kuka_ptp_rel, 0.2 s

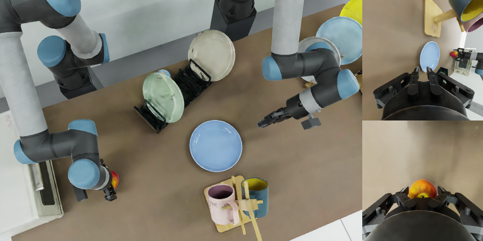R joints -190 -79 110 -121 -90 77, 531 -348 31, 0 0 -100, -100 -5 0, 85. L joints -193 -66 113 -147 -132 -16, 549 236 122, -2 -69 -73, -1 -73 69, 22. Camera 687 -132 1078, -25 10 -96, 36 93 0

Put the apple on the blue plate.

R: PTP_REL {A1 0.05, A2 -0.01, A3 0.00, A4 0.01, A5 -0.03, A6 0.02}
R: GRIP(45.0)
L: GRIP(22.5)
